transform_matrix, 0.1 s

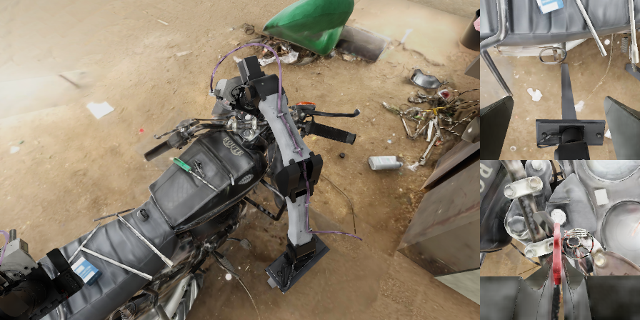R 458 -405 256, 55 -7 -83, 51 -76 40, 6. L 278 300 303, 47 -1 -88, 0 -100 1, 87. Camera -5 4 960, 40 -32 -86, -62 -78 0
right matrix: 0.658 0.512 0.552 0.458 0.649 -0.758 -0.071 -0.405 0.382 0.405 -0.831 0.256; gripper: 0.006
left matrix: 0.881 0.003 0.473 0.278 0.007 -1.000 -0.007 0.300 0.473 0.010 -0.881 0.303; gripper: 0.087

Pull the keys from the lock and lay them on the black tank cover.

right matrix: 0.708 0.483 0.515 0.452 0.545 -0.838 0.037 -0.376 0.450 0.254 -0.856 0.259; gripper: 0.000
left matrix: 0.880 0.001 0.474 0.278 0.006 -1.000 -0.009 0.300 0.474 0.010 -0.880 0.303
